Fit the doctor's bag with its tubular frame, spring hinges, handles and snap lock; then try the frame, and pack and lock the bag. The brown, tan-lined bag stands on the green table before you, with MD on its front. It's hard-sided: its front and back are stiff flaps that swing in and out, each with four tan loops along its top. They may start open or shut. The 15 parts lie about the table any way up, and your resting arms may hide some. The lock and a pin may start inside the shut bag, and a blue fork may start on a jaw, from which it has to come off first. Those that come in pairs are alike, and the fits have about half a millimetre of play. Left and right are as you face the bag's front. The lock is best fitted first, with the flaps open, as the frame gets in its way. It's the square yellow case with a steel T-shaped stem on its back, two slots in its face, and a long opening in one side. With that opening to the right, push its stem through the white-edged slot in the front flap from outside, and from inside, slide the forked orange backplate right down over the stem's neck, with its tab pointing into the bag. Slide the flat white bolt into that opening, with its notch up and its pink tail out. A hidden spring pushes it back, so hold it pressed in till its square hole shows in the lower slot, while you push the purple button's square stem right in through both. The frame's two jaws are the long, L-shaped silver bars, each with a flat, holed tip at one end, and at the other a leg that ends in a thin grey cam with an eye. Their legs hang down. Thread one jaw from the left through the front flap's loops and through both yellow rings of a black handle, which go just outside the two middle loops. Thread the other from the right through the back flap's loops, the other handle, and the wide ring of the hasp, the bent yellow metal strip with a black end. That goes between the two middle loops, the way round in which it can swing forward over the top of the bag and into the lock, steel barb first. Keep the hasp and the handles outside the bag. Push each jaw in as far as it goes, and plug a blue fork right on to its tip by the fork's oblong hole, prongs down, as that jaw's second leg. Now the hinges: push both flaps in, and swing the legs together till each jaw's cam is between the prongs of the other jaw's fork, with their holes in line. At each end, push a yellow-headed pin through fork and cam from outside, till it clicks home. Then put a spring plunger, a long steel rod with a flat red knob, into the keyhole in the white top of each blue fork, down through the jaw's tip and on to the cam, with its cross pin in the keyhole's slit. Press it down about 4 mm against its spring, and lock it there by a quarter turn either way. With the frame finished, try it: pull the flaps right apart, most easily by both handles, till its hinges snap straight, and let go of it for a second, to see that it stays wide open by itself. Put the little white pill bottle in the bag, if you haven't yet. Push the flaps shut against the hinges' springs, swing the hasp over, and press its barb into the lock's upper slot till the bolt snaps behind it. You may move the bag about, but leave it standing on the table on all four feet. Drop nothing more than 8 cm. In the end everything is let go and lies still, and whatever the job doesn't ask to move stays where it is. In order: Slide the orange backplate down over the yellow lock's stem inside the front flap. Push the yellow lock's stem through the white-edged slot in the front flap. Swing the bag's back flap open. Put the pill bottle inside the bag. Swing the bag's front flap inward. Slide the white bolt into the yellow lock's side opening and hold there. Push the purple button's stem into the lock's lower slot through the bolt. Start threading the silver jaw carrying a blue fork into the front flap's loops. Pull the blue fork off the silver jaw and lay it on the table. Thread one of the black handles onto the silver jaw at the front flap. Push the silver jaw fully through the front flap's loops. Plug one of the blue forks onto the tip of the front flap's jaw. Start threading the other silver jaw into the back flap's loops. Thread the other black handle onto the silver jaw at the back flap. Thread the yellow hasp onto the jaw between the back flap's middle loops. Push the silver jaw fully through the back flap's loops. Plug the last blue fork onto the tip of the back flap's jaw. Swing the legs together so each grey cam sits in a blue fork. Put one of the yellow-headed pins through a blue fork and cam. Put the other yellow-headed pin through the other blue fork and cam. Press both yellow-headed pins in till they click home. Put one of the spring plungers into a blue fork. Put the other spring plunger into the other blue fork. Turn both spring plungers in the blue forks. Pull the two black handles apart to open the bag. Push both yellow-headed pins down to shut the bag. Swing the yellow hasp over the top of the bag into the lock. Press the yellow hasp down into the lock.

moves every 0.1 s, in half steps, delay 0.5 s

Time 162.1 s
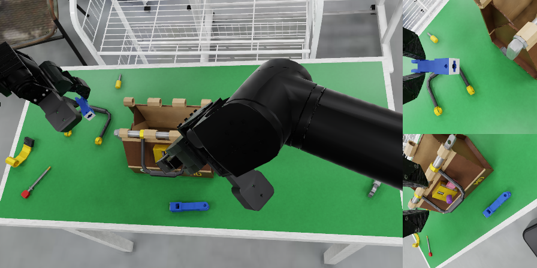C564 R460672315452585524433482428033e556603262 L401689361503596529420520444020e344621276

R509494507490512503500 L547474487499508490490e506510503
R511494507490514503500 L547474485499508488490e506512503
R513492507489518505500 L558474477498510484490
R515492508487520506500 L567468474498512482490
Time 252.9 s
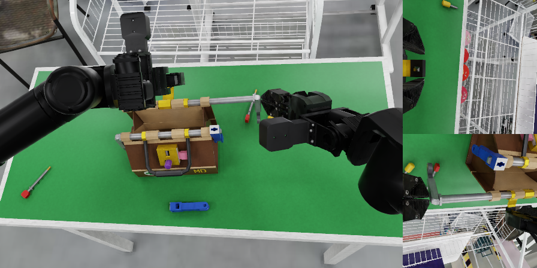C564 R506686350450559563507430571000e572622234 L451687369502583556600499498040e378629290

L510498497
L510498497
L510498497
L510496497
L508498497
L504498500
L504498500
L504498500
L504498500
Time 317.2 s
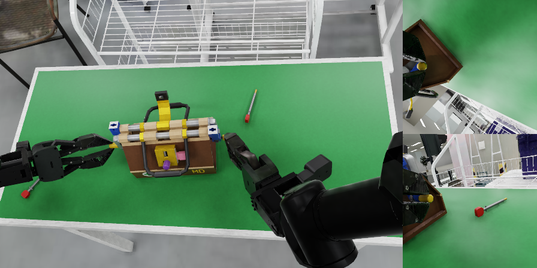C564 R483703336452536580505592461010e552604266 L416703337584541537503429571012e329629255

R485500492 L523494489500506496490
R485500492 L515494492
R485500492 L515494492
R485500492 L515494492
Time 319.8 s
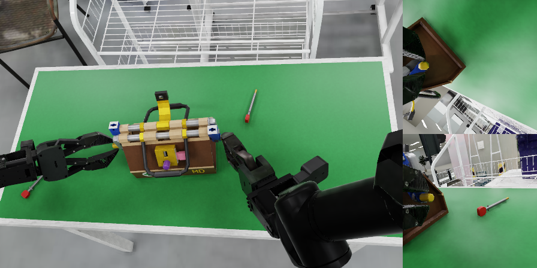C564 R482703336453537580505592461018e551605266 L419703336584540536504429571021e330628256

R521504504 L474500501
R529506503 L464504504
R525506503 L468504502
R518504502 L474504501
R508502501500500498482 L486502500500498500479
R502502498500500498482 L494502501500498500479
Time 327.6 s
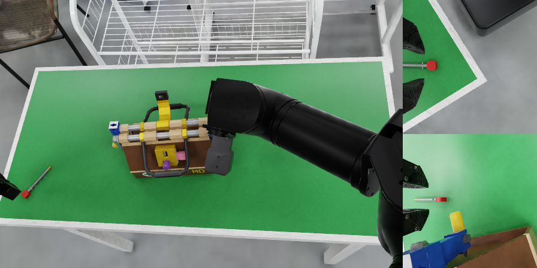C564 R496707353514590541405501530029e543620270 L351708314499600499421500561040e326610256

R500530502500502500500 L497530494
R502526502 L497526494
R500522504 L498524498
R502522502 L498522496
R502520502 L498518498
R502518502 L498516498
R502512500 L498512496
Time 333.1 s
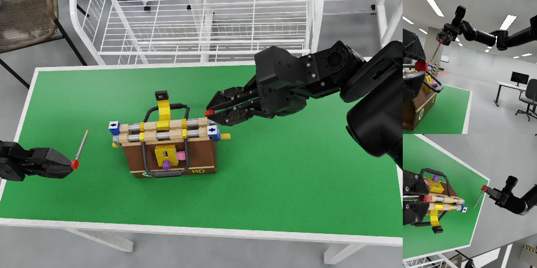C564 R479657328412548506495478597008e567623245 L406678317599494492503597475017e343628273

L507484525472480481490
L505484526472480481490
L505486524472480483490
L504490520470482485490
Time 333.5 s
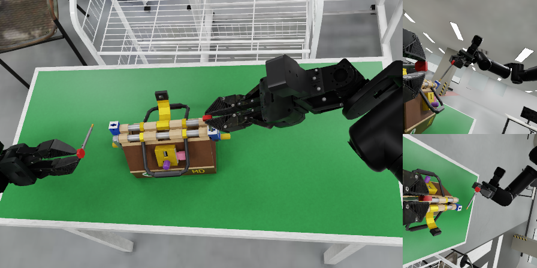C564 R479661327410543507499481598008e568625242 L409675321598480506521590461018e345633272

L508492515468484486490
L514490513468484488490
L515488510468484488490
L515486508466484488490
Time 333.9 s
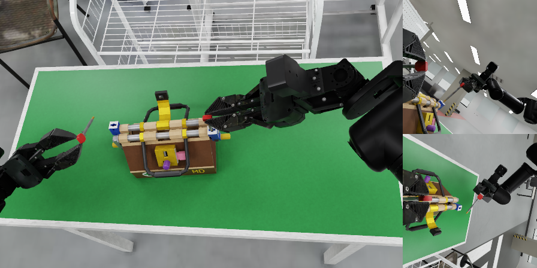C564 R478661327410543507499481598008e568625242 L411670328591469526540576449018e344636270

L517484510466484488490
L517480510468484486490
L519478510468484486490
L519478512466484488490
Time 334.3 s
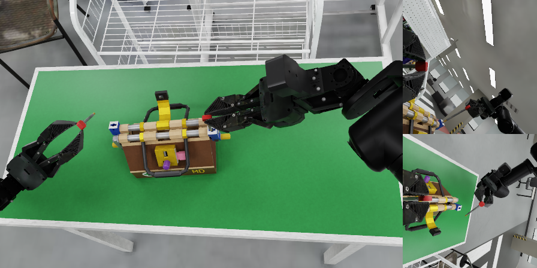C564 R478660327410543507499481598008e568625242 L412666334581468549558556441018e338632265

L521478512467484490490
L523476509467486492490
L523474509467488492490
L523472509467486490490
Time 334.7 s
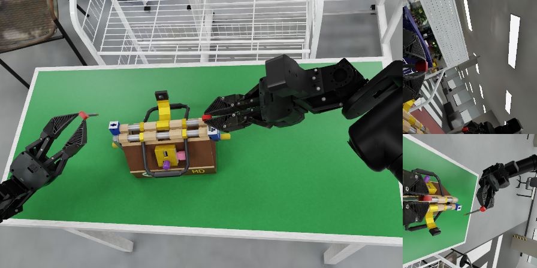C564 R478660327410543507499481598008e568625242 L415663338571475566570535439018e332624261

L523472509467486490490
L525472509469488492490
L521470510473490493490
L517472508481492494490
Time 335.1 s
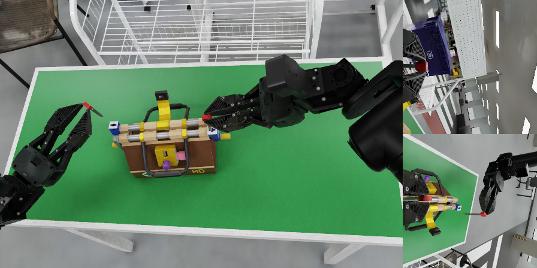C564 R478660327410543507499481598008e568625243 L417660341560490579579516441018e327618255

L510486503492496497490
L506502499496498498490
L504514500
L504516500496498498490
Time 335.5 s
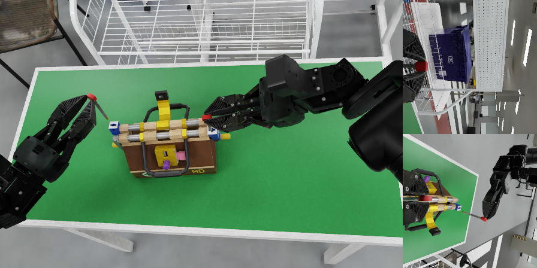C564 R478660327410543507499481598008e568625243 L421657344552507585586497448018e324613252

L502516500494498499490
L500510500
hold
hold
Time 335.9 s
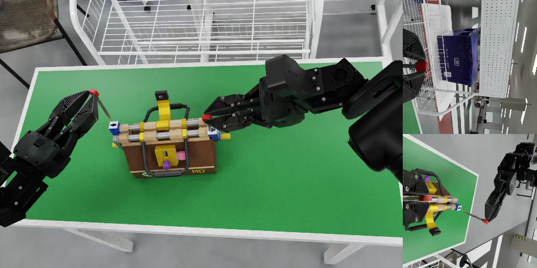C564 R478660327410543507499481598008e568625243 L423657344550510586587493451018e324612252

hold
hold
hold
hold
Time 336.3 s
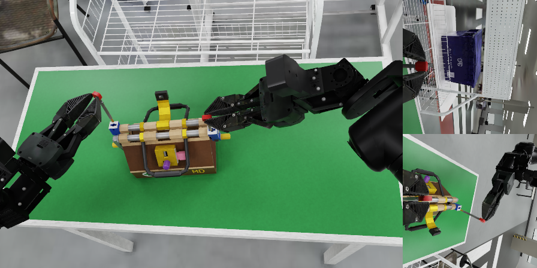C564 R478660327410543507499481598008e568625242 L423658344549512586587492452017e324612253

hold
R498498498502500496493 L498500498
R496498496505502491493 L496500496
R497498494505502489493 L494500497
R499500492505502489493
R500502496503502494493
hold
R502504500
R502504500
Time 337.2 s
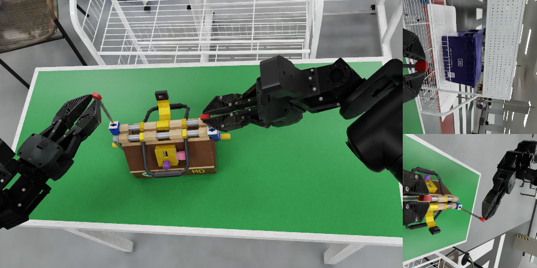C564 R477660327412547509499479598008e568624242 L422659344549512586587492452018e324612253

R502504500
R502504500
R502504500
R502504500
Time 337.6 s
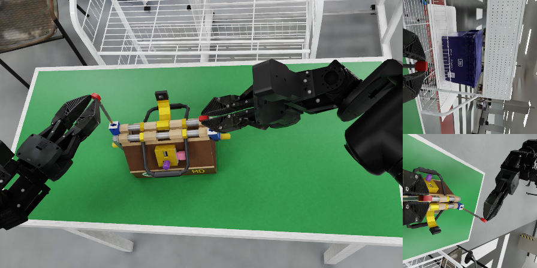C564 R477660327413549511499477597008e569623241 L422659344549512586587492452018e324612252

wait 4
L500500502
R500504500 L500504500
R500510502 L500508500
R500512504 L500512500
R498510502 L500514500
R496508502 L498514500
R496510502 L498514500
R496506502 L498510500
L500504500
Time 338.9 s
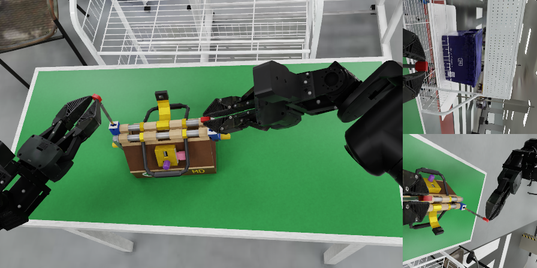C564 R478662327414549511499477597008e569623241 L422660343550512586587492451018e324613253

hold
hold
hold
hold
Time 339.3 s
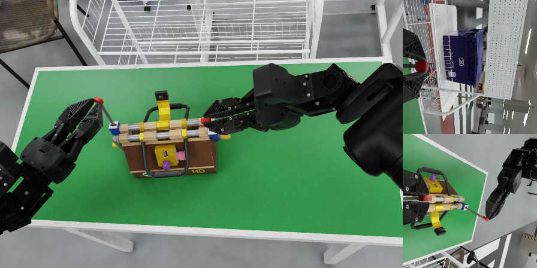C564 R478663327414549511499477597008e568624242 L422662343550512586587492451018e325613254

hold
R500504500 L498506500
R500510502 L498512498
R500514502 L498516498
R500514502 L500516498
R500514504 L500516498
R500514504 L498516498
R500508502 L498510500
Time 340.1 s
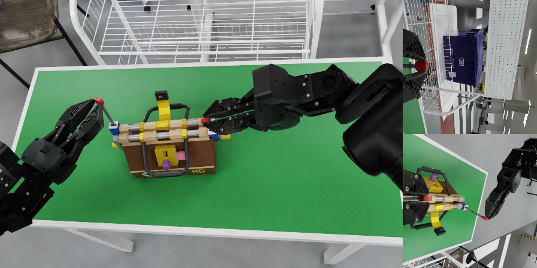C564 R477664328413549511499477597008e568625242 L422663343549512586587492451018e325614254

L498504500
hold
hold
R500510502 L500512498
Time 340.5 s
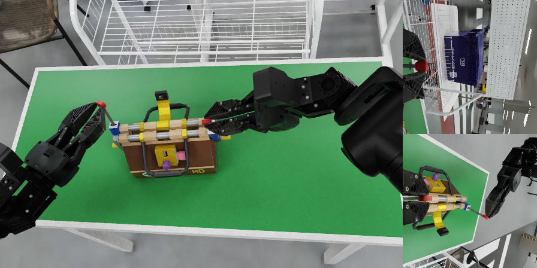C564 R477666328413549511499477597008e568626242 L422665343549512586587492451018e326615255

R498520504 L500522498
R501530506 L500530496
R501530506 L498532496
R500526504 L498530496
R500522504 L498524496
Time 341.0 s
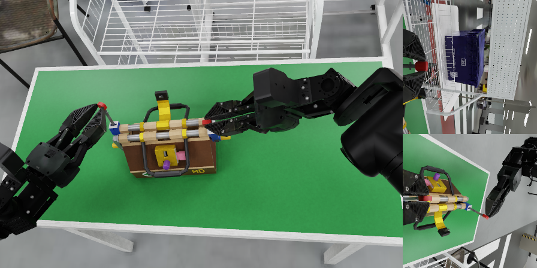C564 R477667328413549511499477597008e567627243 L422666343549512586587492451018e326615256

R500518504 L498520498
R500510502 L498512500
R500510502 L498512498
R498512502 L498514498
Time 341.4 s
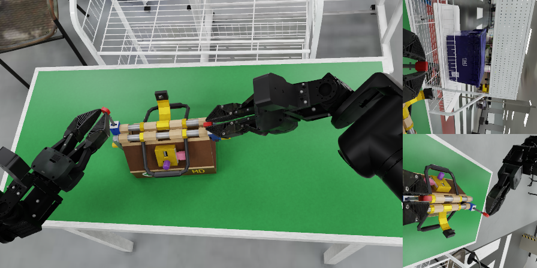C564 R477673330413549511499477597008e566628244 L423672342549512586587492451018e328617258

R500516502 L498518498
R500514502 L498516498
R500508500 L498508500
L498504500
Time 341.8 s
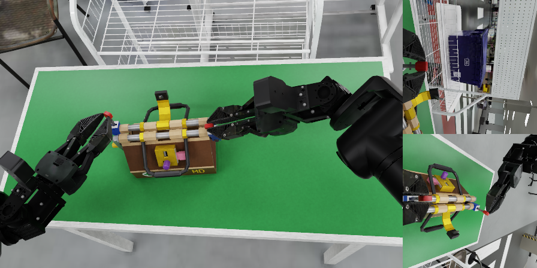C564 R477675330413549511499477597008e565630245 L422674341549512586587492451018e329619259

hold
hold
R500502500500500500516 L500500500500500500516
R500502500500500500516 L500500500500500500516
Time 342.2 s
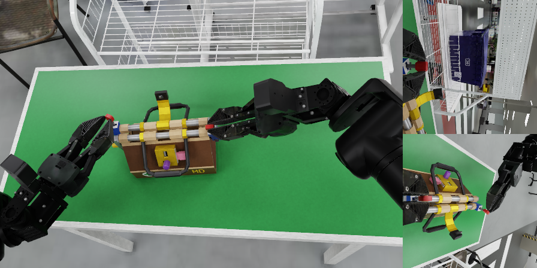C564 R477678331413549511499477597008e564631245 L422677341549512586587492451018e330620260

R500502500500500500514 L500500500500500500514
R500502500500500500506 L500500500500500500506
hold
hold
hold
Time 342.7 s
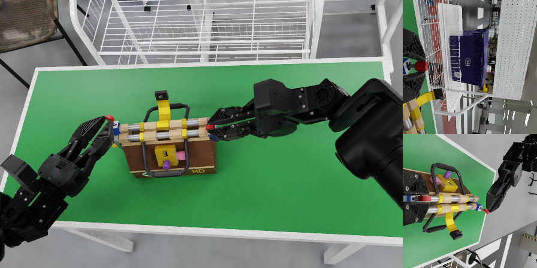C564 R477678331413549511499477597017e564631245 L422677341549512586587492451027e330620260

hold
R522472497502498498500 L488482479500502502500
R543446493504496496500 L477464456499506506500
R534452500511488487519 L484472470496516515500
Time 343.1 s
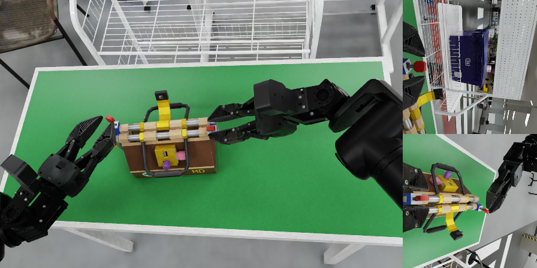C564 R477678331413549511499477597022e565630245 L422677341549512586587492451032e328619257

R506478501516478480519 L501484494495524523500
R492490501518474480515 L503486510495526525500
R496494502518476478506 L505484509495526525500
R496494502518476478500 L503482512497524525500
R494492503518476478500 L503482510497526525500
R496494502518476478500 L503484510497526525500
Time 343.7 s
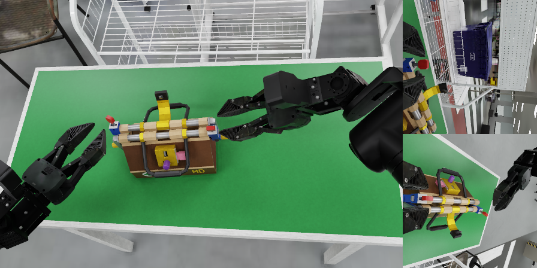C564 R482672329418556506487472595035e566626245 L420674335557521580582499442032e323614248

R496492500518476478500 L499486512497526525500
R496494500518476478500 L501488512495526527500
R496494500518476478500 L502488514495526527500
R496494500518476480500 L503484512497526525500
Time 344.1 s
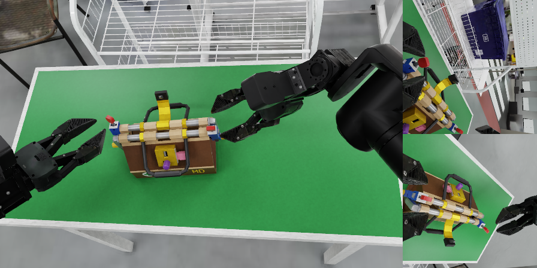C564 R482672329427569500466464587040e563624251 L421673335566537566568509427032e320610243

R496494502518474480500e482496520 L499488512497526527500
R496494502518474478500e480496522 L501490510495526527500
R492490503518476478500 L501488512495526527500
R494488503520476478500 L501490512495526525500
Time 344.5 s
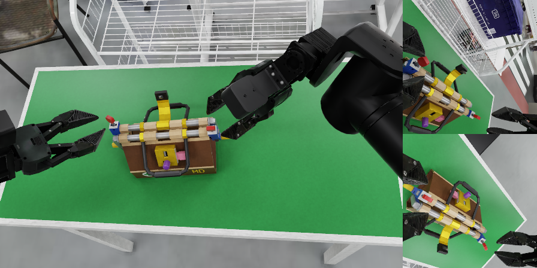C564 R481671329440580498445461574040e559622256 L422673336569552550549516414032e321606246

R494492499520474478500 L501490512495524525500e530480547
R496494498518476478500 L499492510495524527500e532482547
R496494500518476478500 L503492508495526525500
R494494501518474478500 L503494508493526525500
